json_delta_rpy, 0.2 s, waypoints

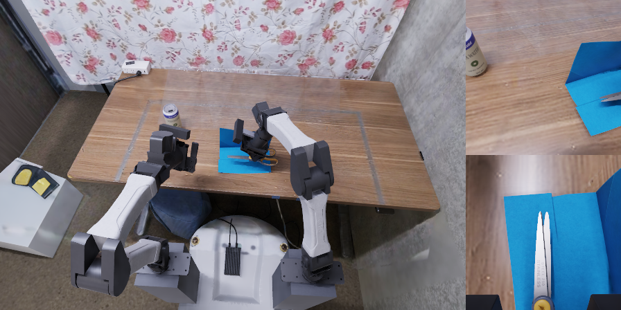R 401 -62 62, 1 43 -90, 100 -4 -1, 21. L 317 193 152, 78 -21 -59, -25 -97 0, 74. Camera -189 -11 918, 57 4 -82, 6 -100 -1

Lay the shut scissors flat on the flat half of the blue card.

{"right": {"position": {"x": -0.9, "y": 22.7, "z": 4.3}, "rotation": {"roll": 1.6, "pitch": 0.4, "yaw": 3.5}, "grip": 0.00}, "left": {"position": {"x": 0.6, "y": -0.1, "z": 0.7}, "rotation": {"roll": -0.2, "pitch": 0.5, "yaw": 0.2}}}
